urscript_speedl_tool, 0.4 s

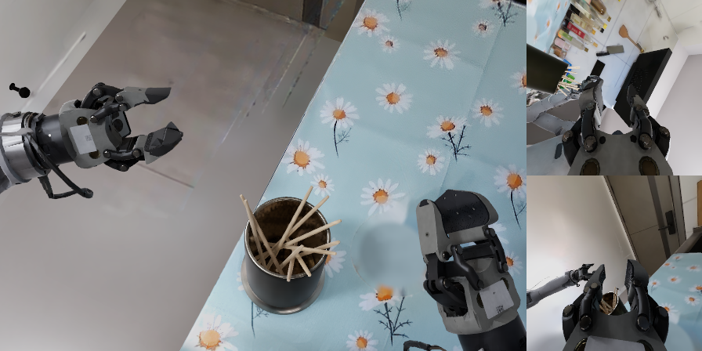R 165 447 184, -34 -33 88, 79 42 46, 35. L -109 504 318, 98 -10 18, -19 -77 61, 40. Camera 757, 0 90 43, 100 0 0

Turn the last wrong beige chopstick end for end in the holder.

speedl(in_tool([0.003, 0.001, 0.001, 0.00, 0.00, 0.00]), a=5) # right
rq_move(178) # right
speedl(in_tool([0.000, 0.000, 0.000, 0.00, 0.00, 0.00]), a=5) # left
rq_move(170) # left
